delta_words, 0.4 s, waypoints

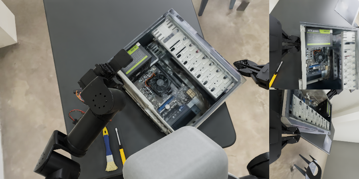R 406 995 350, -56 62 54, 68 -2 73, 0. L -59 1018 285, 29 93 23, 63 0 -78, 0. Camera 1141, 0 97 24, 100 0 0

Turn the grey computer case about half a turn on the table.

R left 1 down 4 near 64 cw 1 tipleft 2 open 1 L right 10 up 5 away 51 tipaway 1 ccw 3 tipright 1
